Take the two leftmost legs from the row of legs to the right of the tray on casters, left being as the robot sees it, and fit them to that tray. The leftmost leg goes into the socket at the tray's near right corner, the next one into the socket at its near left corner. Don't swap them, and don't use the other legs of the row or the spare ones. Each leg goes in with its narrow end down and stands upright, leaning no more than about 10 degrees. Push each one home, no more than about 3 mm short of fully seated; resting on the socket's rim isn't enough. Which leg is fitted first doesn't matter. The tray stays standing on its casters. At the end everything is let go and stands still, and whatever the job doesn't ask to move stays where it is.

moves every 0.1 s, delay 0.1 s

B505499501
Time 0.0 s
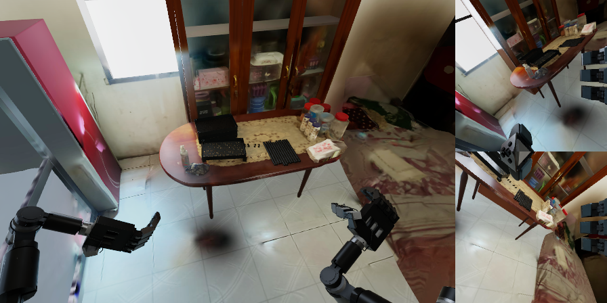C543 R619685370481575563402488484114e612646263 L398697359471534590596503529114e382645269 E500543

R502498502 L500499502 B510498503
R502498502 L500499502 B515497504
R502497501 B518496505
R502497501 B519495506
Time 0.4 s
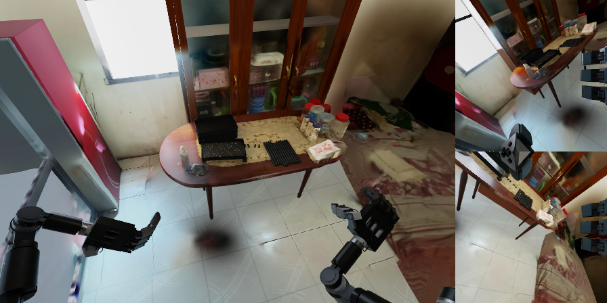C543 R623685371480575563402488483114e617645264 L403696359471534589595503530114e387644268 E500543

R502497502 B519495506
B519495507
B519495507
B519495507
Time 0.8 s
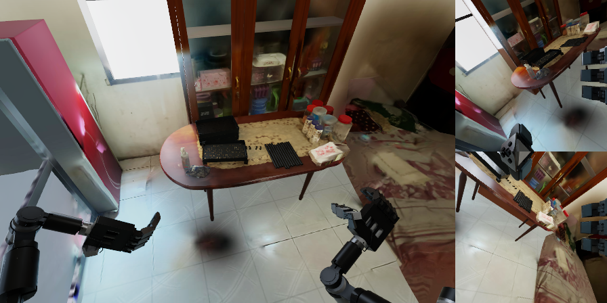C543 R622685372480575563402488482114e616646265 L401696358470534589595503531114e386645268 E500543

B519495507
B519495507
B520495507
B520495507
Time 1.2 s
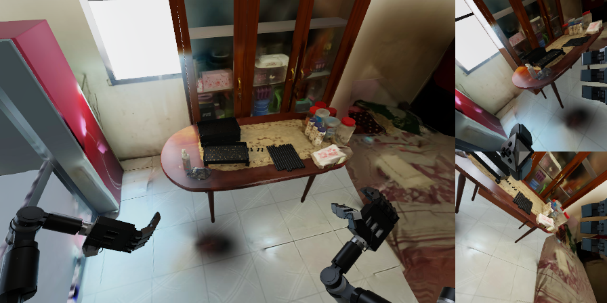C543 R620687374480575563402488482114e615647267 L400698360470534589595503531114e385647269 E500543

B520495507
B519495506
B519495506
B519495507
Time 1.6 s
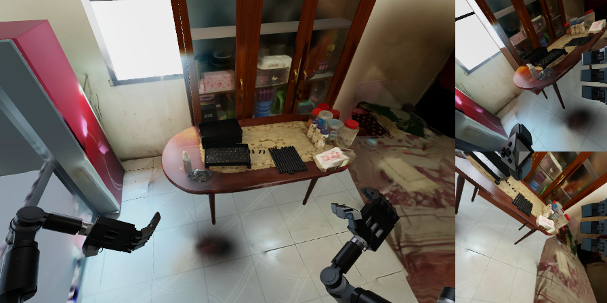C544 R618691371480575563402488482114e613652264 L398702358470534589595503530114e382651267 E500543

B519495507
B519495507
B519495507
B519495507
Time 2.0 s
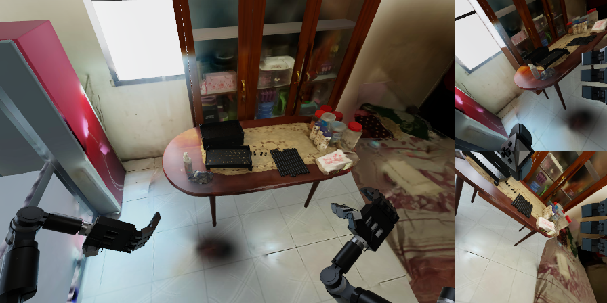C543 R618684366480575563402488483114e612645259 L398696354471534590595503530114e381644264 E500543

B519495506
B519495506
B519495507
B519495507
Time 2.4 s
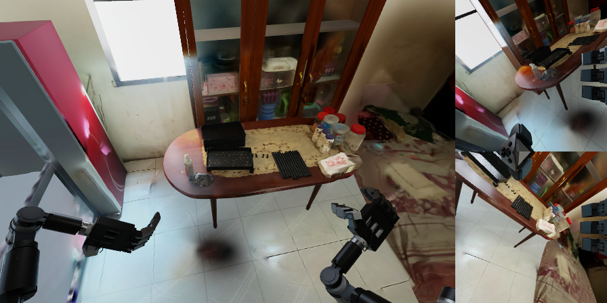C544 R618686373480575563402488483114e612647266 L397697361471534589595503530114e381646270 E500543

B519495507
B520495507
B520495507
B520495507
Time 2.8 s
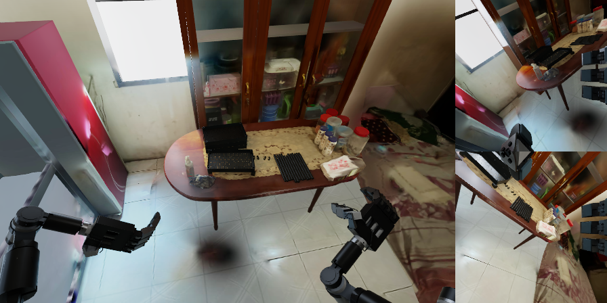C543 R617686372480575563402488483114e611646265 L397697360471534590595503530114e380646270 E500543

B519495507
B519495506
B519495506
B519495507
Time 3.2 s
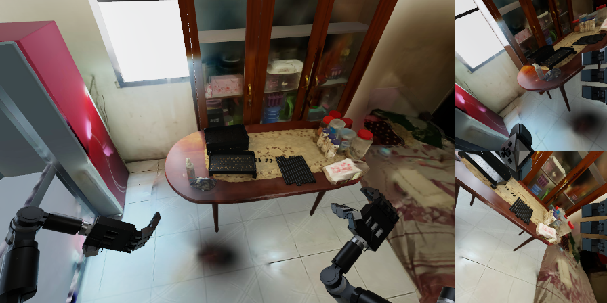C544 R618687369480575563402488483114e612647262 L398698357471534590595503530114e381647267 E500543

B519495507
B519495507
B519495507
B519495507
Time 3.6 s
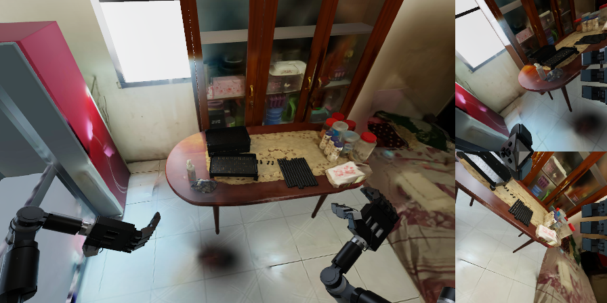C543 R619687372480575563402488483114e613647265 L398698360471534589595503530114e382647269 E500543

B519495507
B519495507
B519495506
B519495506
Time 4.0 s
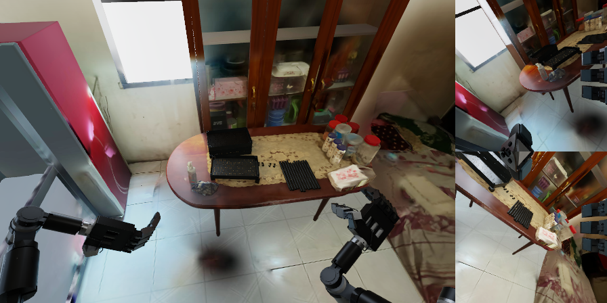C543 R616686372481575564402488484114e609647264 L395698362472534590596503529114e378646272 E500543

B519495507
B519495507
B519495507
B519495507
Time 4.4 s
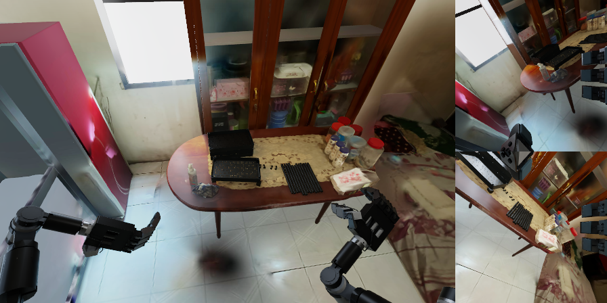C543 R618691376479575563402488482114e613651268 L398702361470534589595503531114e383651271 E500543

B519495507
B519495507
B519495507
B519495506
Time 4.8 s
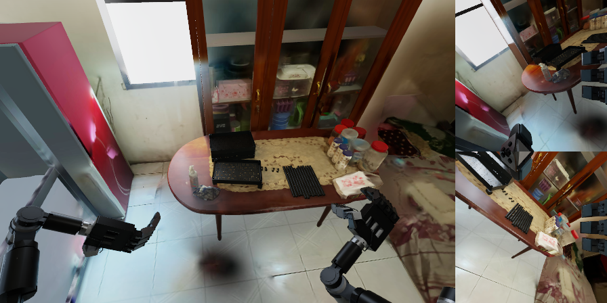C543 R620686371481575564402488484114e613646263 L399697361472534590596503529114e382646271 E500543

B519495506
B519495507
B519495507
B519495507
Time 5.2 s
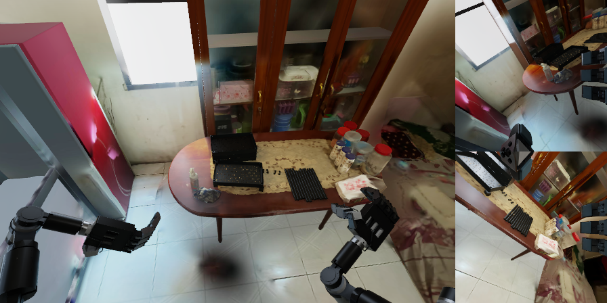C543 R617686369481575564402488484114e610647262 L396697359472534590596503529114e379646269 E500543

B519495507
B519495507
B520495507
B520495507
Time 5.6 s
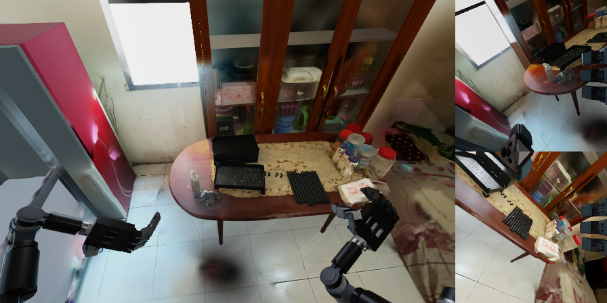C543 R613685372481575564402488484114e606646264 L392697361472534590596503529114e375645271 E500543

B520495506
B519495506
B519495507
B519495507
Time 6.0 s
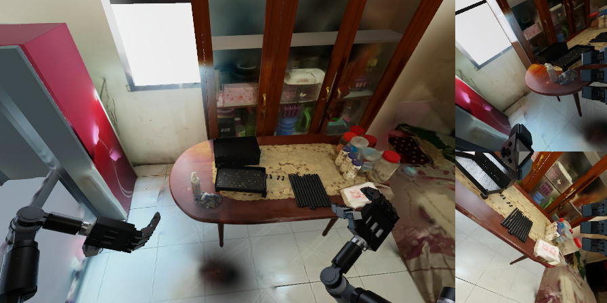C543 R613687374480575563402488483114e608647267 L393698361471534589595503530114e377646271 E500543

B519495507
B519495507
B519495507
B519495507
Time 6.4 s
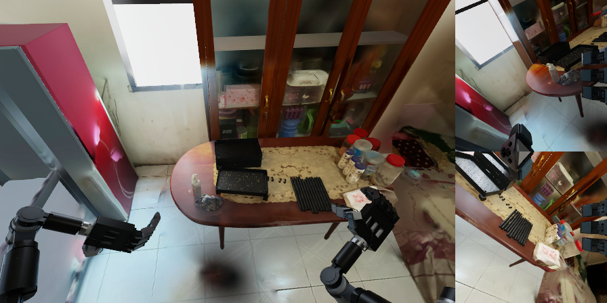C543 R618688373480575563402488483114e612649265 L397699361471534589595503530114e381648270 E500543

B519495507
B519494506
B519494506
B519494507
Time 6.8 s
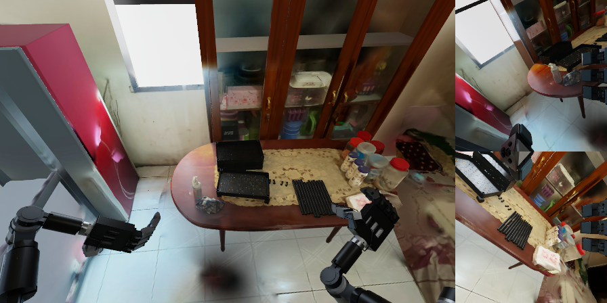C543 R619687372480575563402488483114e613647264 L398698359471534589595503530114e382647269 E500543

B519495507
B519495507
B519495507
B519495507
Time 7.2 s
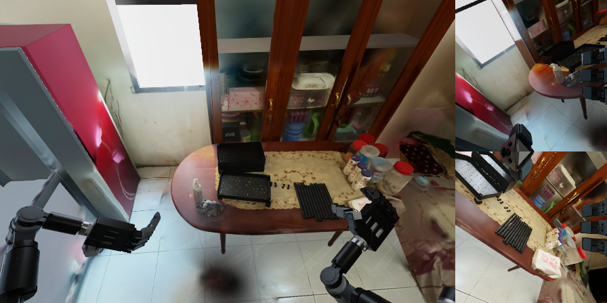C543 R618688374480575563402488483114e613648266 L398699360471534589595503530114e382648270 E500543

B519495507
B519495507
B519495506
B519495506
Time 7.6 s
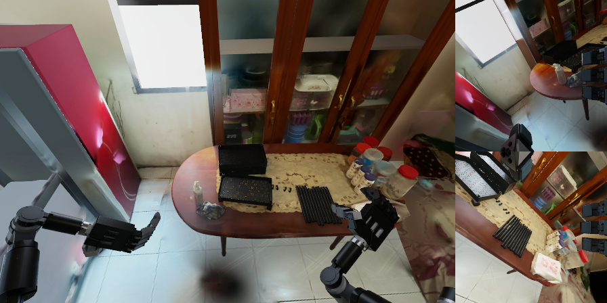C543 R620685374480575563402488483114e614645266 L399696362471534590595503530114e383645272 E500543

B519495507
B519495507
B519495507
B519496507
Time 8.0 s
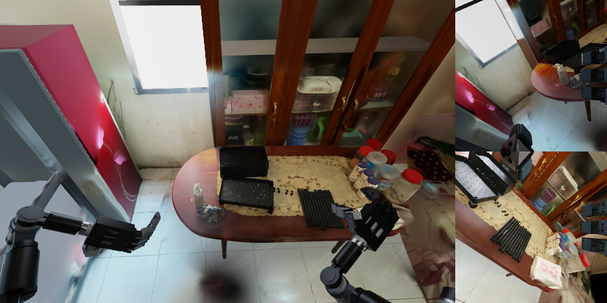C543 R619687371480575563402488483114e613647263 L398698358471534589595503530114e382647268 E500543

B519496507
B519496506
B519496506
B519496507
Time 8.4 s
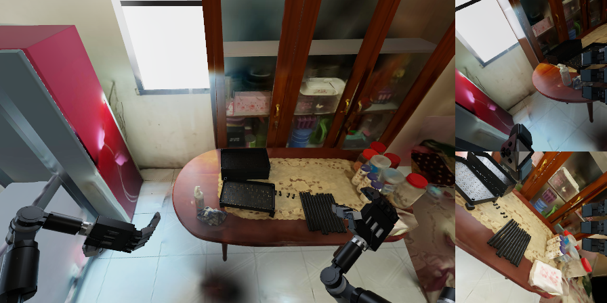C543 R621685374481575564402488484114e614645266 L400696364472534590596503529114e383645274 E500543

B519496507
B519496507
B519496507
B520497507
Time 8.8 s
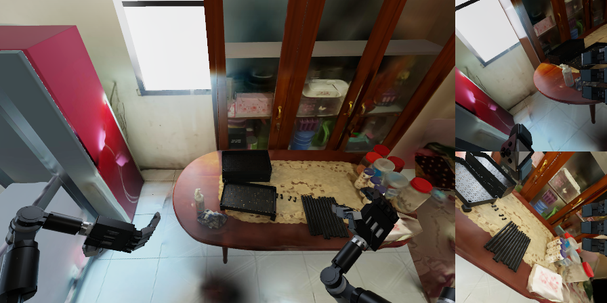C544 R619690377480575563402488482114e614651269 L399701362470534589595503531114e384650272 E500543

B520497507
B520497506
B520497506
B519497507
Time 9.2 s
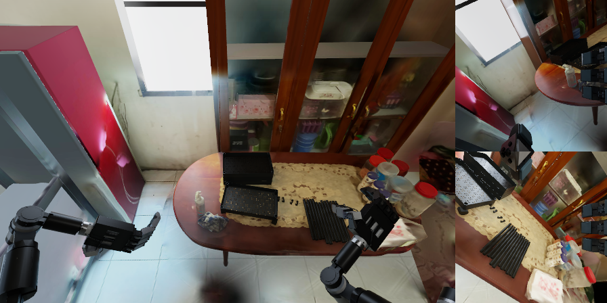C543 R621688373480575563402488483114e615649265 L400700360471534589595503530114e384648270 E500543

B519497507
B519497507
B519497507
B520497507
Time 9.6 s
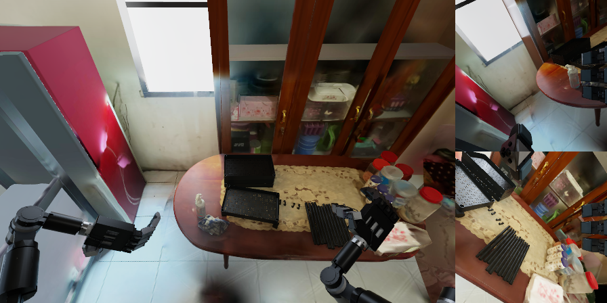C543 R619686371481575564402488484114e612647263 L399698360472534590596503529114e382646270 E500543

B520497507
B520497506
B520497506
B519497507
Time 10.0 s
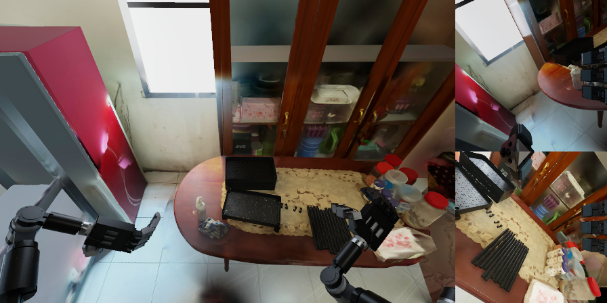C544 R619687371480575563402488483114e613648263 L399699359471534590596503529114e382647269 E500543

B519497507
B519497507
B519497507
B520497507
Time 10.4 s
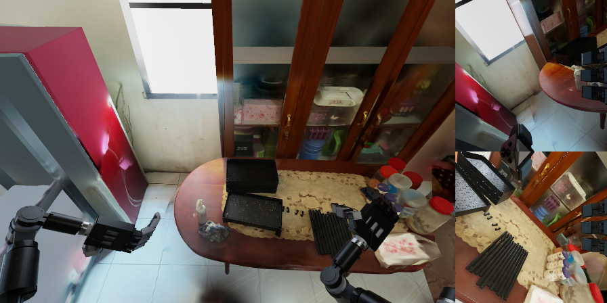C543 R618687373480575563402488482114e613648265 L397699358470534589595503531114e382647268 E500543

B520497507
B520497507
B520497507
B520497506
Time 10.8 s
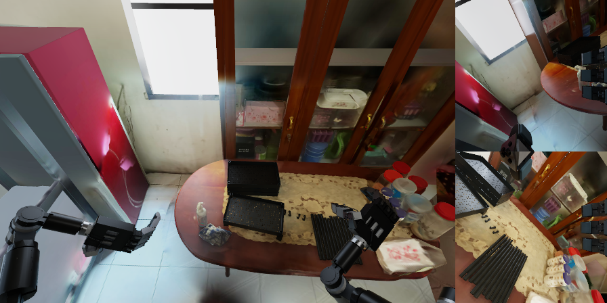C543 R618686371480575563402488483114e612647263 L398697359471534590595503530114e381646269 E500543

B519497506
B519497507
B519497507
B519497507
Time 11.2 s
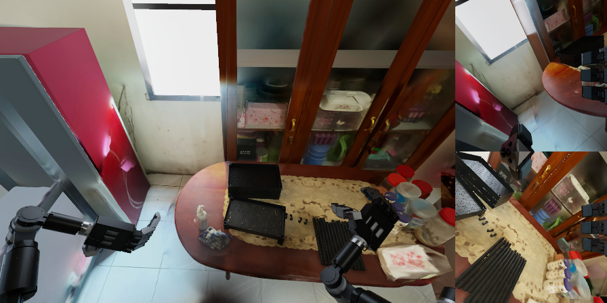C543 R617687371480575563402488483114e611648263 L396699359471534590595503530114e380647269 E500543

B520496507
B520496507
B520496507
B520497506
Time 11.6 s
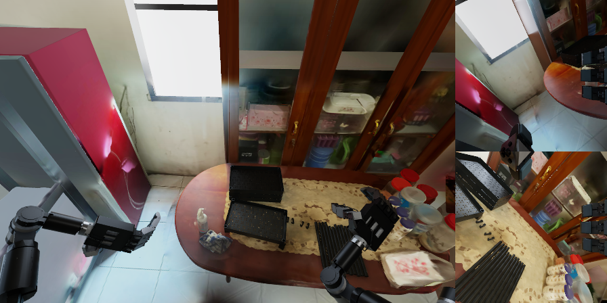C544 R618688369480575563402488482114e612649261 L397700355470534589595503530114e382648264 E500543

B520497506
B520497507
B520497507
B519497507
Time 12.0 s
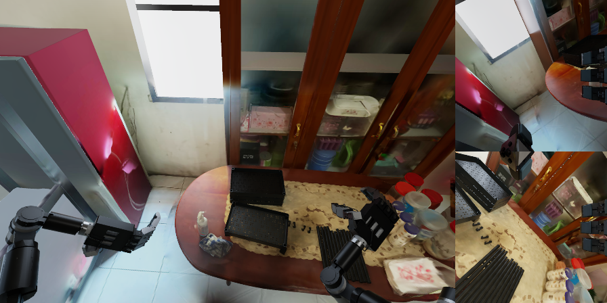C544 R618688371480575563402488483114e612648263 L397699359471534590595503530114e381648268 E500543

B519497507
B519497507
B519497507
B520497506
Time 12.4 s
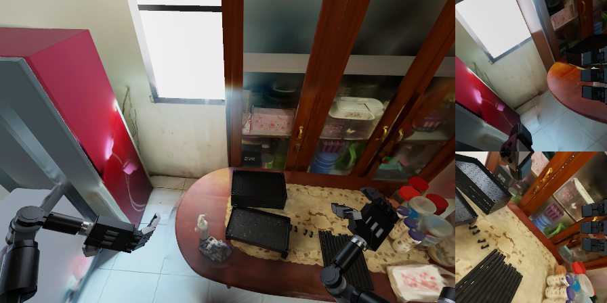C542 R617684375480575563402488482114e612644267 L397695361470534589595503531114e381644271 E500543

B520497506
B520497507
B520497507
B520497507
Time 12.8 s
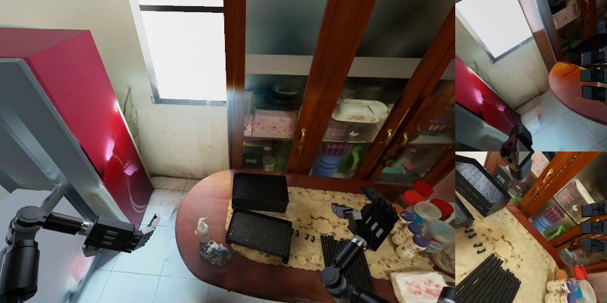C543 R620685372480575563402488483114e614645264 L399696359471534589595503530114e383645269 E500543

B519497507
B519497507
B519496507
B519496507
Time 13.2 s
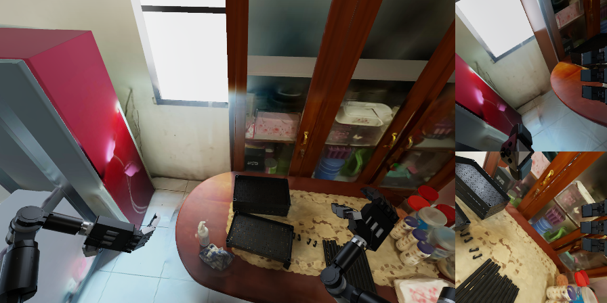C544 R620690369480575563402488483114e614650261 L399701356471534589595503530114e383650265 E500543

B520496507
B520497506
B520497506
B520497507
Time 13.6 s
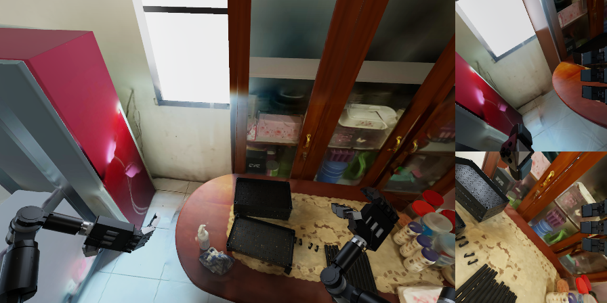C543 R624686378479575563402488482114e619647270 L403698363470534589595503531114e388646272 E500543

B520497507
B520497507
B519497507
B519497507
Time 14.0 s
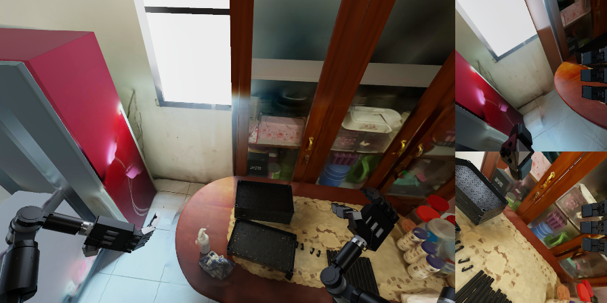C543 R618686375481575564402488484114e611647267 L397698364472534590596503529114e380646274 E500543

B519497507
B520497506
B520497506
B520496507
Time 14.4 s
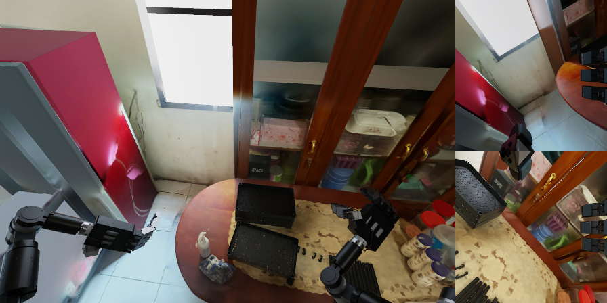C543 R618685371481575563402488484114e612646263 L398697360472534590596503529114e381645269 E500543

B520496507
B519496507
B520497507
B519497507
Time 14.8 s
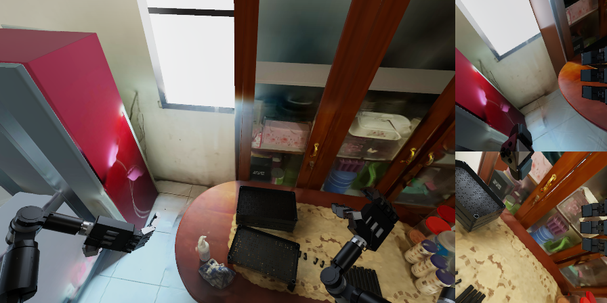C543 R619686373480575563402488483114e613647266 L398698360471534589595503530114e382646270 E500543

B520497507
B520497507
B520497506
B520497506
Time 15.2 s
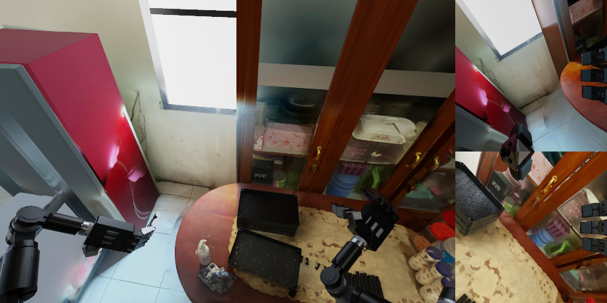C543 R620686373480575563402488483114e614646265 L399697361471534590595503530114e383646270 E500543

B515498505
B510499503
B505499502
hold
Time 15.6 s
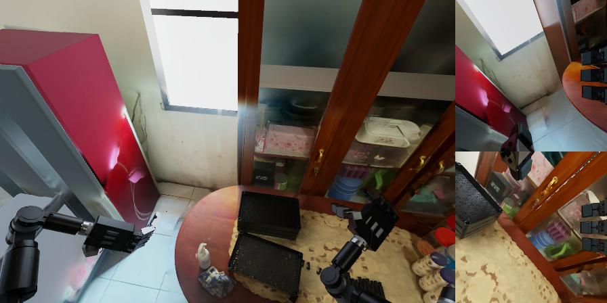C543 R620689368480575563402488483114e614650260 L399701355471534589595503530114e383649264 E498545

hold
E239595
E239595
E282553
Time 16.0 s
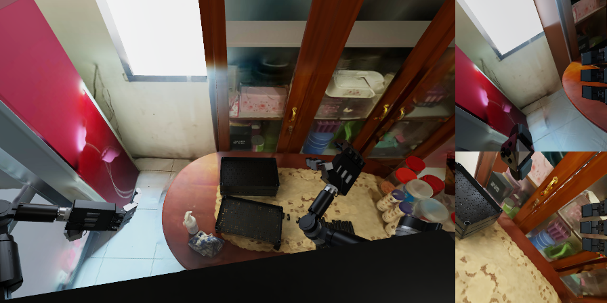C552 R597683388470575559406488468114e608644281 L381695341457534584589503545114e380643249 E481554

E352512
E424501
E480500
hold
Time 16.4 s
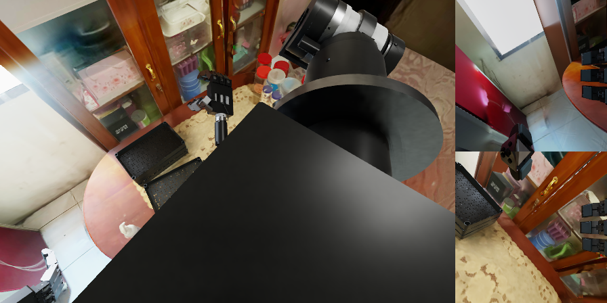C562 R467677411438575523453488412114e548638340 L341689230412534532535503593114e402637162 E448562

hold
R503505498499501499500 L497503501
R506510495498501497500 L495506503499499500500
R508511495498502497500 L494507504
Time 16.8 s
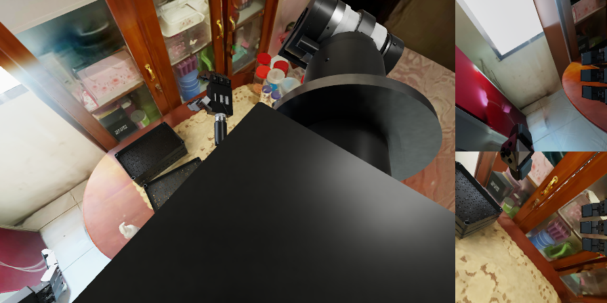C562 R467679411439576523453489413114e548638340 L340690230411534532535503594114e401637162 E448562

R508511495498502497500 L494507504500498500500
R508511495498502497500 L494507504
R508512495498502497500 L495507504499498501500
R507511495498502497500 L495506504
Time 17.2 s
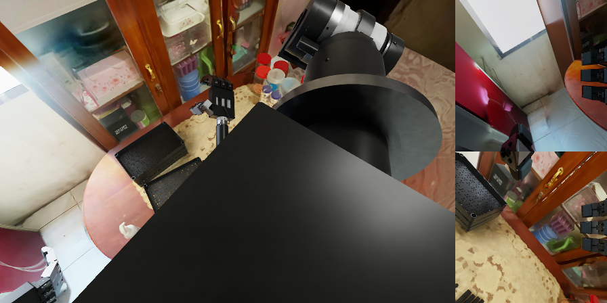C562 R470683409443579523449488415114e548638338 L337692232410533529532504594114e400637164 E448562

R507510495498501497500 L494506504
R507510495498501497500 L494507504499499500500
R508511495498502497500 L494507504
R507511495498502497500 L494507504500498500500
